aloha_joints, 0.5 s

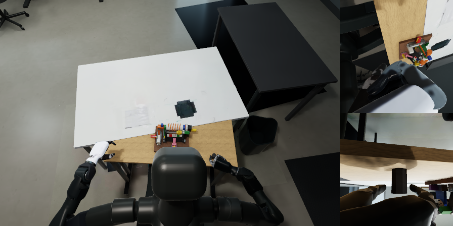R joints 1 -51 20 -6 -127 -4 -46, 345 -269 32, 86 12 -50, -14 99 -1, 40, tips -22 101 165, -25 160 181, -27 98 112, -47 103 114, -64 103 107. L joints 11 66 20 -38 5 21 -27, 329 338 194, 16 -72 -67, 96 -6 28, 44, tips 48 104 159, 50 170 163, 42 111 103, 62 113 95, 77 117 89. Camera -90 27 1272, 52 -1 -85, -1 -100 0
[0.186, 1.152, 0.356, -0.667, 0.081, 0.365, -0.469, 0.60, 0.048, 0.104, 0.159, 0.050, 0.170, 0.163, 0.042, 0.111, 0.103, 0.062, 0.113, 0.095, 0.077, 0.117, 0.089, 0.024, -0.884, 0.353, -0.098, -2.213, -0.070, -0.797, 0.56, -0.022, 0.101, 0.165, -0.025, 0.160, 0.181, -0.027, 0.098, 0.112, -0.047, 0.103, 0.114, -0.064, 0.103, 0.107]

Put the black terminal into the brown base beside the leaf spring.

[0.186, 1.152, 0.356, -0.667, 0.081, 0.365, -0.469, 0.68, 0.048, 0.104, 0.159, 0.050, 0.170, 0.163, 0.042, 0.111, 0.103, 0.062, 0.113, 0.095, 0.077, 0.117, 0.089, 0.017, -0.879, 0.354, -0.094, -2.214, -0.070, -0.799, 0.00, -0.022, 0.105, 0.164, -0.024, 0.151, 0.180, -0.027, 0.098, 0.112, -0.047, 0.103, 0.114, -0.064, 0.103, 0.107]
